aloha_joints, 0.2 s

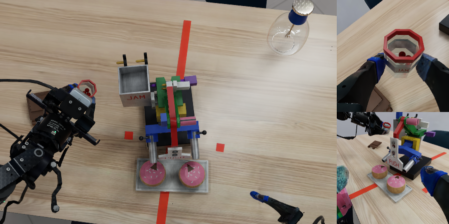R joints -21 60 -52 76 20 5 74, 128 -142 159, 59 81 3, 81 -59 -1, 90. L joints -11 -54 53 90 -30 18 0, 341 190 125, 87 -21 -45, -41 -82 -40, 38. Camera 60 -25 895, 32 4 -95, 12 -99 0
[-0.194, -0.947, 0.917, 1.563, -0.528, 0.307, 0.002, 0.42, -0.369, 1.040, -0.906, 1.326, 0.349, 0.093, 1.297, 0.98]

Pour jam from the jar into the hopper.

[-0.318, -1.005, 0.945, 1.636, -0.429, 0.202, 0.148, 0.27, -0.369, 1.040, -0.906, 1.326, 0.349, 0.093, 1.297, 1.00]
